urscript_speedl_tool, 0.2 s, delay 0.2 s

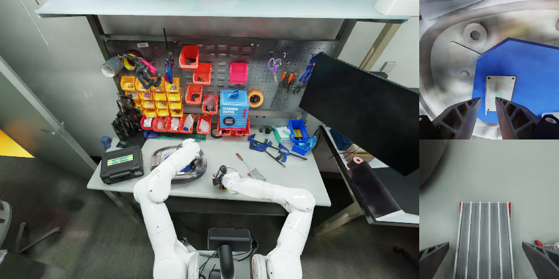R 75 1080 603, -16 82 55, 96 0 28, 77. L -135 1009 713, -12 91 40, -96 0 -29, 15. Camera 1112, 0 75 66, 100 0 0

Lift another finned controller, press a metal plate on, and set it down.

speedl(in_tool([0.003, -0.002, 0.028, 0.00, 0.00, 0.00]), a=5) # right
rq_move(24) # right
speedl(in_tool([-0.004, 0.002, 0.018, 0.00, 0.00, 0.00]), a=5) # left
rq_move(205) # left
